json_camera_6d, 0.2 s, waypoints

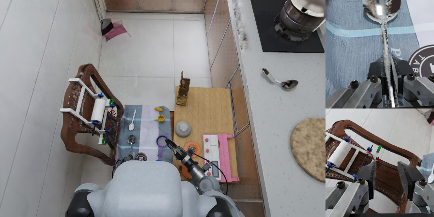R 27 171 1084, -67 -65 36, 42 6 90, 32. L -215 319 1397, 3 -38 93, 100 3 -2, 9. Camera 1420, 1 -41 -91
{"right": {"position": [0.027, 0.171, 1.084], "rotation": [0.609, -0.757, -0.236, 0.424, 0.059, 0.904], "gripper": 0.032}, "left": {"position": [-0.215, 0.319, 1.397], "rotation": [0.019, -0.927, -0.376, 0.999, 0.030, -0.024], "gripper": 0.009}}

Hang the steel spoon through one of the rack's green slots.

{"right": {"position": [0.005, 0.147, 1.095], "rotation": [0.611, -0.755, -0.239, 0.423, 0.056, 0.904], "gripper": 0.031}, "left": {"position": [-0.215, 0.303, 1.371], "rotation": [0.032, -0.917, -0.398, 0.999, 0.038, -0.008], "gripper": 0.000}}
